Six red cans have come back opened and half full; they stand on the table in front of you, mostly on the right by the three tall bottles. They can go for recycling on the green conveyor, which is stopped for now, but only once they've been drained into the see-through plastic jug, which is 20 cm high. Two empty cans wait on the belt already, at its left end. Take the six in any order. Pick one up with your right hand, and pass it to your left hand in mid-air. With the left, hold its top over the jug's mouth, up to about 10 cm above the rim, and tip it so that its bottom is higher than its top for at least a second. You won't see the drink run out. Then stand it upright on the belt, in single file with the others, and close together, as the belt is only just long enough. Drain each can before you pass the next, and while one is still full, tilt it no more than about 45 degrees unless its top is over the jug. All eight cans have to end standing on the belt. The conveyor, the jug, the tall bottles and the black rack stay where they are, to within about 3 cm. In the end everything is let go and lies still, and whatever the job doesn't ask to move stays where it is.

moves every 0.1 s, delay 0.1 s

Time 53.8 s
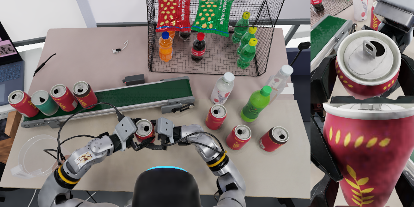C562 R479679314403524508507495600066e549677274 L487668316577539550553503416066e423660264

L501499500501500501484
hold
hold
hold
hold
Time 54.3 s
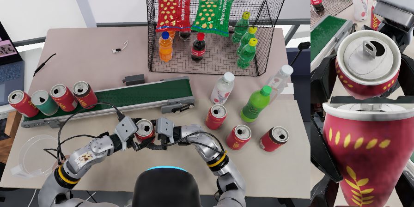C562 R479679314403524509507495600066e549677274 L487667316577540550553504416066e423660264

R500500500500500500517
R500500500500500500517
R500501500500500500513
R500502500 L501498500
R501502500 L501498500
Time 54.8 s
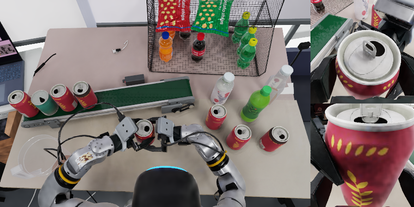C562 R479679314403523508507494600081e549677274 L487668316576541551554504416066e423660264

R501502500 L501498500
R501503500 L501498500
R510500500
R518498499
R534494497 L495497503501497498490
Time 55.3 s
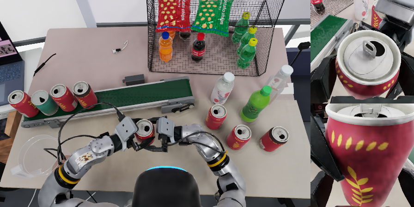C562 R481679314403524509507494600081e551677273 L487668316576540551554504416066e423660264

R544490495499501501500 L490496505502494498490
R557497492500505503500 L477491511503485496490
R562504488500508505500 L466487516504478494490
R566515484501515506500 L454482518505472492490
R566518484502519506500 L448478518507469491490
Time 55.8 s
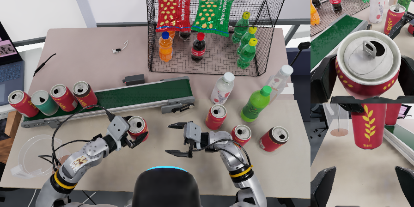C562 R507683309404523518519499598081e562676257 L477665320565534568572502430066e422662258

R566520482501524506500 L444475515508467490490
R568520482501527504500 L442475512508467490490
R571520482500531503500 L440476507508467490490
R572519482499533501500 L439477503508467490490
R573516489499534500500 L439479498508467489490
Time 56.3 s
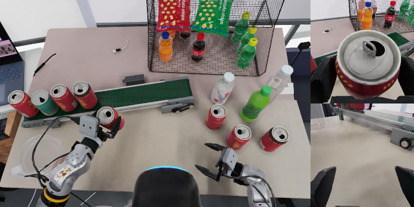C562 R535695299419519555557505582081e564676231 L452656326528519594596494473066e422665249

R574514494498534498500 L440479494508468489490
R570512505499532497500 L441481489508468489490
R566511512498530496500 L442482486509469488490
R555510515498524497500 L445485482509469487490
R546508515497520497500 L447487479510470486490
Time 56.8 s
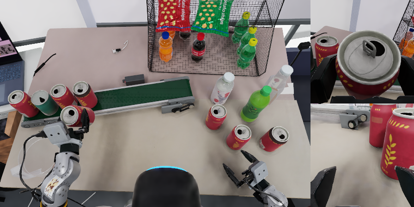C562 R563700302451521585587503549081e561676224 L427648323482505598595476519066e425670245

R532508510497514498500 L452489477510471485490
R523506506497509498500 L455491476511473484490
R513504501498505498500 L461493478513475482490
R508503499498502498500 L465496480514477481490
R504502497 L472498486516479480490
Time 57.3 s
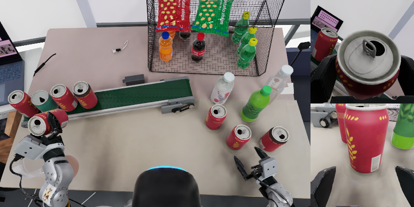C562 R571701305463523590593503537081e562677227 L407644314445499583570445546066e430676247

R503502497 L477500490517481480490
R503502497 L485502494518484480490
R503502497 L490502495518485481490
R502502497 L495500496520486481490
R501501498 L498499496521487481490
